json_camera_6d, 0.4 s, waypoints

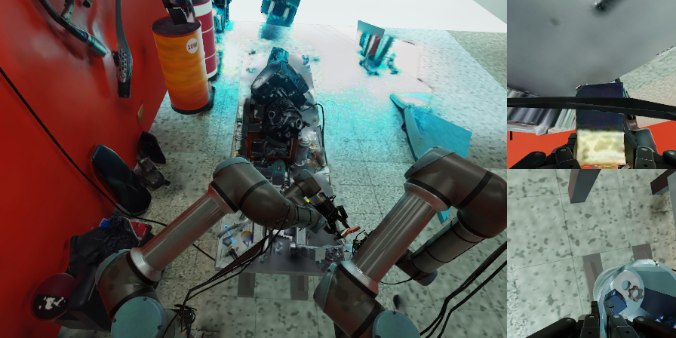R 488 393 1244, -24 60 76, -94 -32 -5, 8. L 393 274 1152, 61 79 3, 72 -57 40, 53. Camera 1123, 2 -64 -76
{"right": {"position": [0.488, 0.393, 1.244], "rotation": [-0.219, 0.732, -0.645, -0.945, -0.325, -0.049], "gripper": 0.008}, "left": {"position": [0.393, 0.274, 1.152], "rotation": [-0.333, 0.220, 0.917, 0.721, -0.568, 0.398], "gripper": 0.053}}

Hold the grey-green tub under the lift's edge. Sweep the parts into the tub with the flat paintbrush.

{"right": {"position": [0.488, 0.393, 1.244], "rotation": [-0.219, 0.732, -0.646, -0.944, -0.325, -0.049], "gripper": 0.000}, "left": {"position": [0.372, 0.262, 1.131], "rotation": [-0.374, 0.086, 0.924, 0.756, -0.549, 0.357], "gripper": 0.014}}
